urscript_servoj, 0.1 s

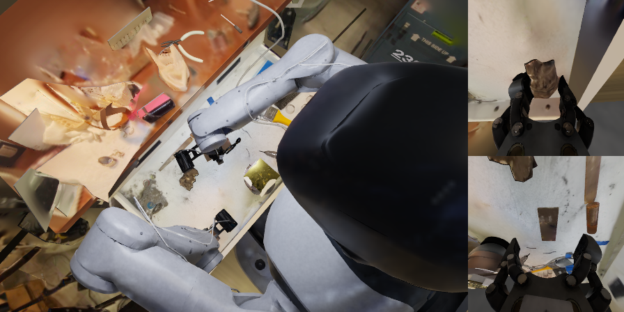R joints -11 -81 -13 -76 -16 4 72, 371 12 57, 0 0 -100, 94 -34 0, 112. L joints 162 78 -94 -124 17 23 -11, 164 257 16, -1 0 -100, -100 6 1, 48. Camera 177 117 1073, 12 -13 -98, -74 -68 0
servoj([-0.1876, -1.4211, -0.2350, -1.3227, -0.2741, 0.0619, 1.2511]) # right
rq_move(19) # right
servoj([2.8275, 1.3687, -1.6427, -2.1676, 0.2907, 0.4019, -0.1947]) # left
rq_move(153) # left

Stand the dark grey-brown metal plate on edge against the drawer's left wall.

servoj([-0.2083, -1.4376, -0.2519, -1.2835, -0.2879, 0.0441, 1.2318]) # right
rq_move(106) # right
rq_move(245) # left
